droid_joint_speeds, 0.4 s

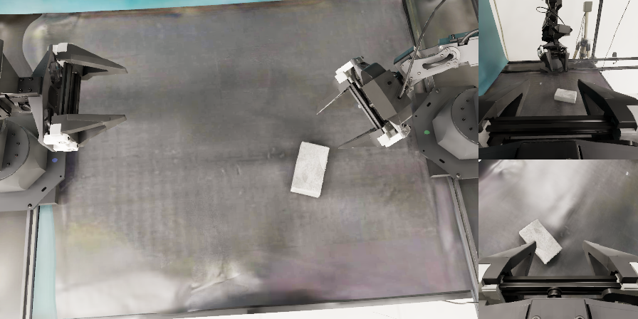R joints -8 -32 58 45 27 -79, -21 -163 164, -22 69 -69, 84 50 23, 67. L joints -3 -54 68 -4 -14 3, -7 176 303, 0 -100 -2, -100 0 -1, 67. Camera -282 13 816, 31 -1 -95, -7 -100 -1

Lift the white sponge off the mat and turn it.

[-0.23, 0.57, -0.21, 0.25, 0.50, -0.85, 0.00, 0.00, 0.00, 0.00, 0.00, 0.00, 0.00, 0.00]
